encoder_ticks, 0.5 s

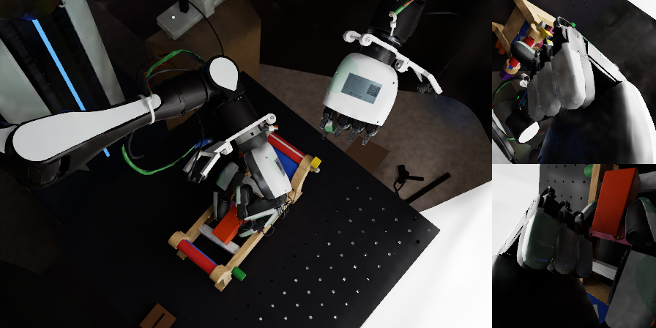R joints -19 -116 81 -78 -86 -19, 451 -21 75, 3 -43 -90, -100 -7 0, 28, tips 38 98 70, 40 45 75, 24 75 5, 40 72 -8, 55 70 -19. L joints -1 -63 98 125 -68 -39, 472 211 170, -40 -5 -92, 35 -93 -10, 33, tips 17 -102 82, 18 -43 83, 14 -73 18, 31 -73 7, 48 -74 -3. Camera 647 -201 913, -28 30 -91, 73 68 0
1829,724,2974,1156,1070,1828,28,38,98,70,40,45,75,24,75,5,40,72,-8,55,70,-19,2033,1334,3165,3468,1270,1601,33,17,-102,82,18,-43,83,14,-73,18,31,-73,7,48,-74,-3

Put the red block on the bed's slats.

1825,723,2977,1162,1077,1832,28,38,98,70,40,45,75,23,75,4,40,72,-8,55,70,-20,2033,1334,3165,3468,1270,1601,38,17,-102,82,18,-43,83,14,-73,18,31,-73,7,48,-74,-3
